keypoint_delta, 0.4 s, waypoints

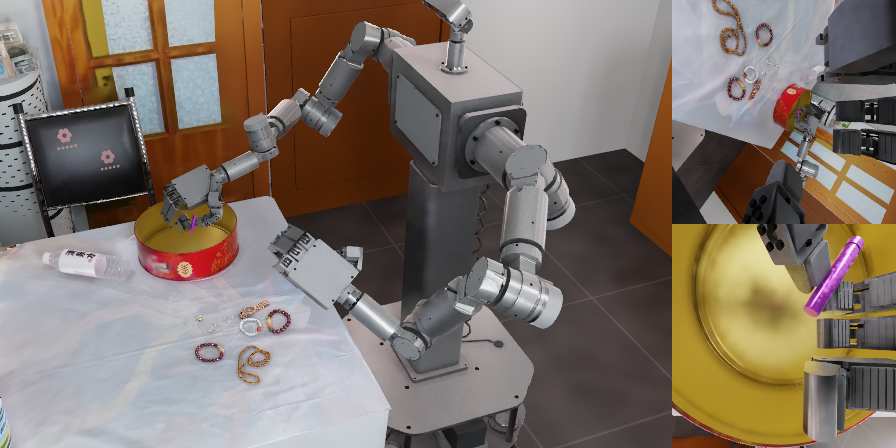R -385 1198 1734, 0 100 0, 100 0 4, 4, tips -61 -84 119, -60 -94 119, -34 -106 113, -5 -90 64. L -60 972 1306, -5 55 84, -97 -24 10, 48, tips -57 82 129, -64 134 124, -43 163 129, -11 105 32. Base. Camera 1271, 0 56 83, 100 0 0

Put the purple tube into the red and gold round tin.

R499535502497501498506501498t500500500i500500500m500500499r500500500 L500500500496499500504501500t500501499i500500500m500500500r500500500 B500500500
